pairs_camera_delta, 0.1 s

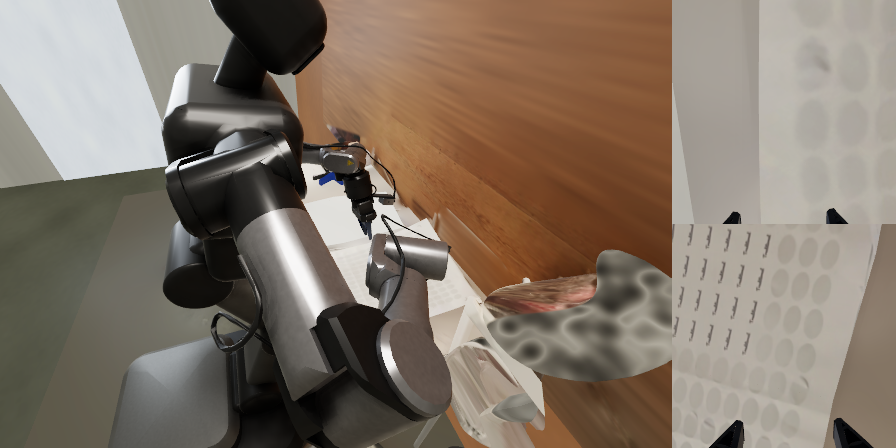R 145 182 749, 11 44 89, 49 75 -44, 38. L 110 37 1066, 24 86 46, 30 38 -87, 35. Camera 752, 0 -78 -63

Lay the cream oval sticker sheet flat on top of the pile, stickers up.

R: position x=+0 y=+0 z=+0 rotation rx=-0.1 ry=+0.0 rz=-0.1 grip=+1 | L: position x=+2 y=+3 z=+1 rotation rx=+0.0 ry=+0.1 rz=+0.0 grip=-1
